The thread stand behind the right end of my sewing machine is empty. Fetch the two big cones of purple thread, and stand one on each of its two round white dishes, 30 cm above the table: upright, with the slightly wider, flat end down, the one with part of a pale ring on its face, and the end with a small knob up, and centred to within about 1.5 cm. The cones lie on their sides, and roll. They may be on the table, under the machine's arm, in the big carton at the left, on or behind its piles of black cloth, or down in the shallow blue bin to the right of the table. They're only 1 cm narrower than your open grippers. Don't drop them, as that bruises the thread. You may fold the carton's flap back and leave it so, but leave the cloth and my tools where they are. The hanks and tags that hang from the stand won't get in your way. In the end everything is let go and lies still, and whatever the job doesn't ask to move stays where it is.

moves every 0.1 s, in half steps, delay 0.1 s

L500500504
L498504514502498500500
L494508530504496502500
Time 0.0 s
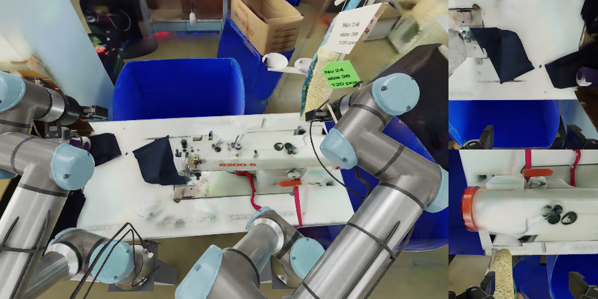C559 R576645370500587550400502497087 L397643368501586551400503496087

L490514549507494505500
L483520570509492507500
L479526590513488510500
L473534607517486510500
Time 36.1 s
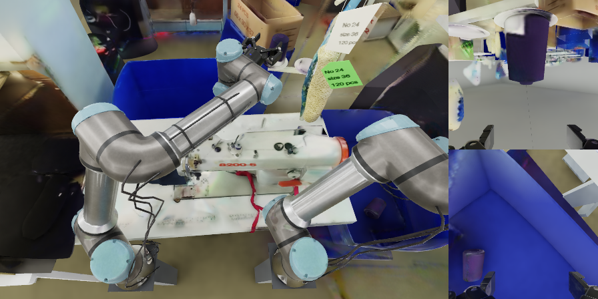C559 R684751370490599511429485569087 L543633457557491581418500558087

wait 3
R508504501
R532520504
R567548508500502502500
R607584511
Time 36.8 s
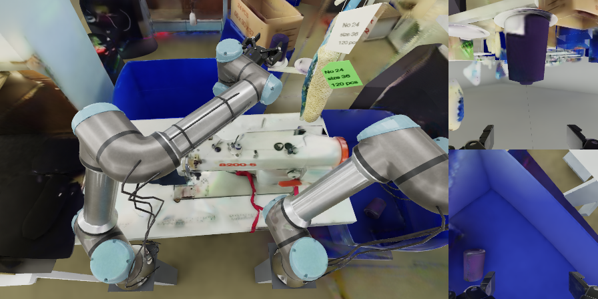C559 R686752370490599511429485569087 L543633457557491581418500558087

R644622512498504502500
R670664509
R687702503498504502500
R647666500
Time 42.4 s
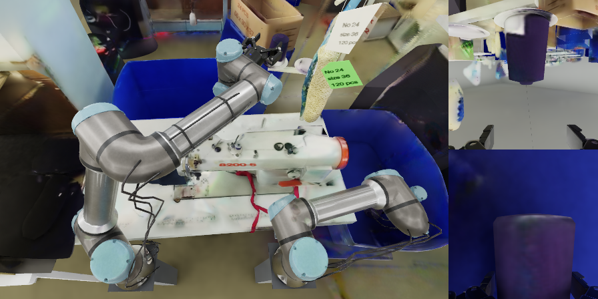C559 R735854363489599509434486574087 L543633457557491581418500558087

R500504502500502500460
hold
R498502502500500500460
R498502502500500502460
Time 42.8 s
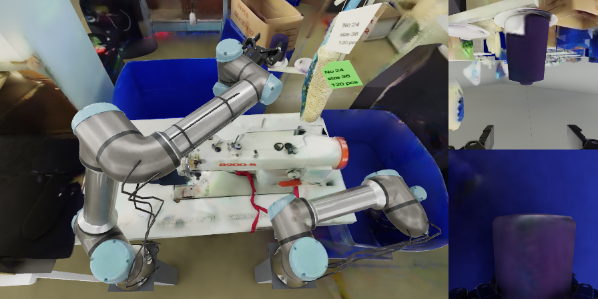C559 R735854363489599509434486574074 L543633457557491581418500558087

R498502502500500502460
R498502502500500502460
hold
hold
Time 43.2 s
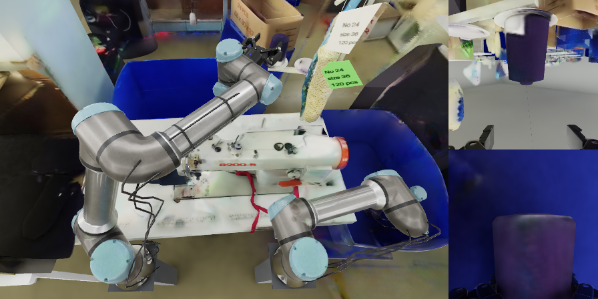C559 R735854363489599509435486574074 L543633457557491581418500558087

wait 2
R496476501
R496450501
R492414513502496502490
R491382525506492503490
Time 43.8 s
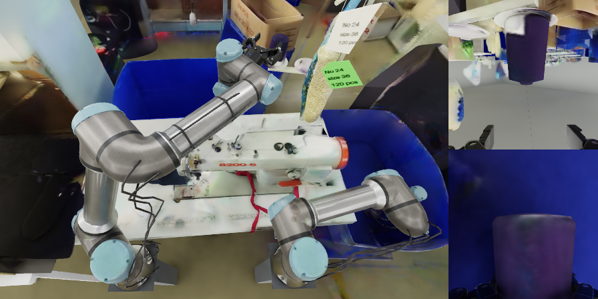C559 R734853363488599509435486574074 L543633457557491581418500558087

R482358544509486505490
R471344559513482506490
R461336572517478508490
R466372560513482508490
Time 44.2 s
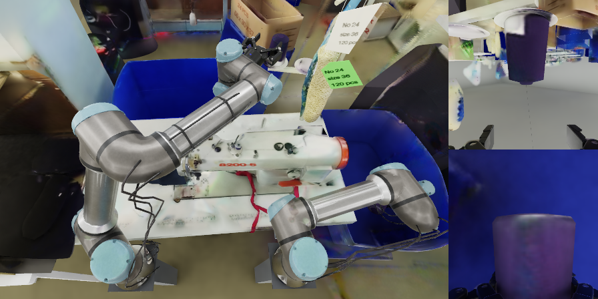C559 R732838368486598511432482571074 L543633457557491581418500558087

R462370566515480508490
R453368569515478508490
R446356576519476510490
R438346581521474511490
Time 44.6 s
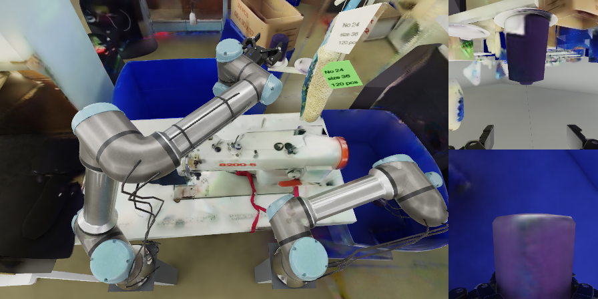C559 R728822376481597516427476563074 L543633457557491581418500558087

R448380564517480508490
R444376566517480508490
R439374567517480508490
R431362572519478508490
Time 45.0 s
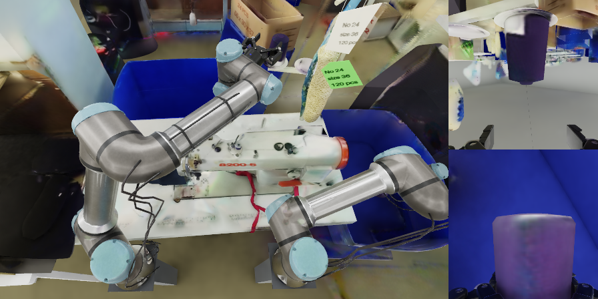C559 R721806384476595521422468554074 L543633457557491581418500558087

R420352575521476509490
R436382559517480508490
R432380558519480508490
R426376559519480508490
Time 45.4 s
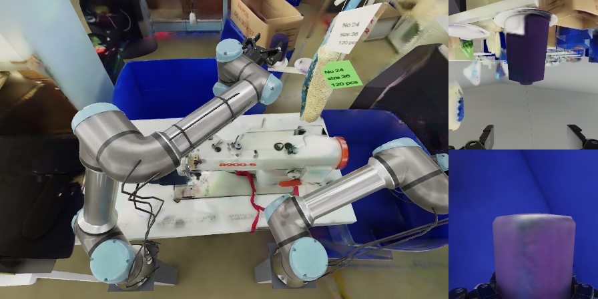C559 R713791392470592526419461544074 L543633457557491581418500558087

R417366564521478509490
R407354567523476509490
R425384551517482506490
R421382551519480506490
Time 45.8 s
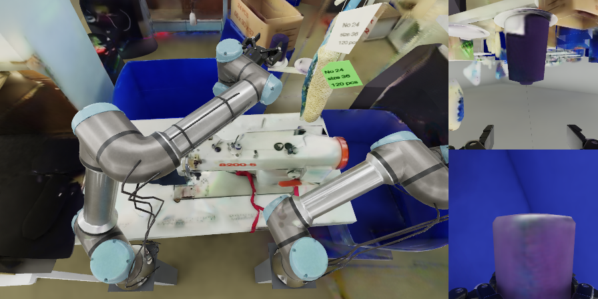C559 R704776399465588531417455534074 L543633457557491581418500558087

R417380550519480506490
R407368553521480509490
R396358556525478509490
R418388542519484506490
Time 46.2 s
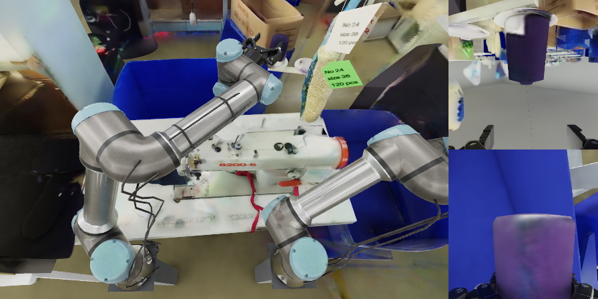C559 R694762405459585535416450523074 L543633457557491581418500558087

R414384542519482506490
R408382541521482507490
R398370544523482507490
R388360545525480509490
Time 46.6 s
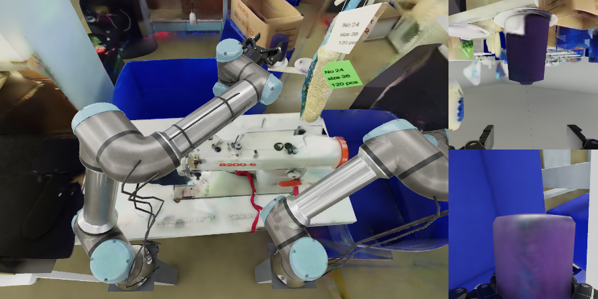C559 R684748411454580539416446512074 L543633457557491581418500558087

R411390535519486506490
R407386535519484506490
R403384532521484507490
R391372533523484507490
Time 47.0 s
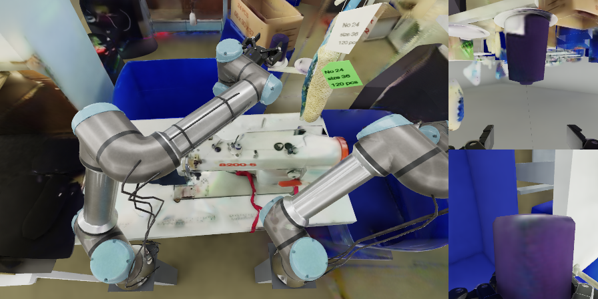C559 R672734415449575542418443501074 L543633457557491581418500558087

R381364534525482507490
R404392524521486507490
R400390524521486507490
R397386521523486507490
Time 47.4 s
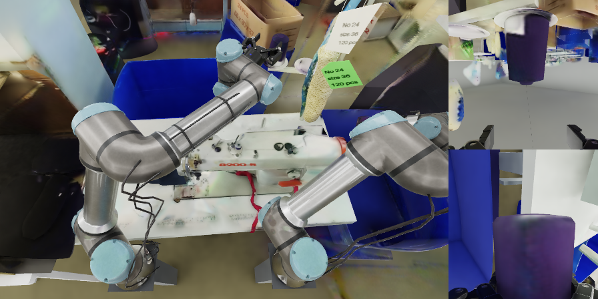C559 R660719419444569545420441490074 L543633457557491581418500558087

R386376522525486507490
R375366521527486507490
R401394516522488505490
R398392514522488505490
